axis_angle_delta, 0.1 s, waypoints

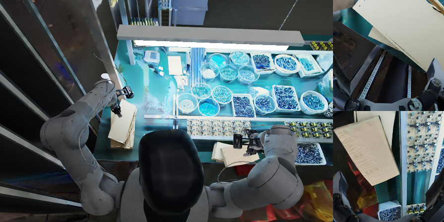R 292 -408 224, 26 25 -93, 97 -7 25, 126. L 480 295 225, 27 2 -96, -83 -51 -24, 126. Camera -88 0 1198, 50 1 -87, 4 -100 2

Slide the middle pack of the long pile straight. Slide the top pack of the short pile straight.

right position: 0.0 0.0 0.0; rotation: -0.56 -0.36 0.74 0.1
left position: -1.4 1.3 0.0; rotation: -0.19 0.91 -0.38 1.6
